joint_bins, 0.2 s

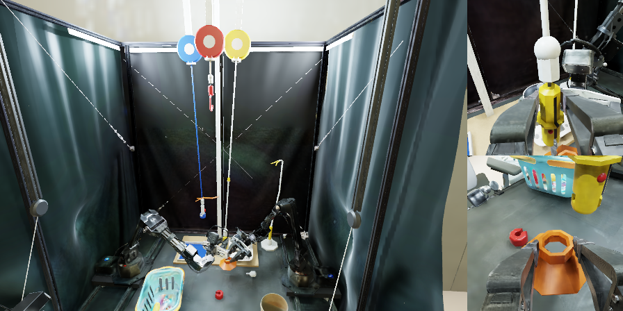R joints -39 15 44 -88 -74 32, 32 -81 125, -65 72 -23, 75 66 -1, 38. L joints -20 30 1 94 84 -120, 45 -60 238, 89 -46 3, -46 -89 -2, 20. Camera -999 -168 1026, 96 6 -28, 6 -100 1

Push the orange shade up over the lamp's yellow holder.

129 126 127 131 131 133 0 128 128 128 128 128 128 0
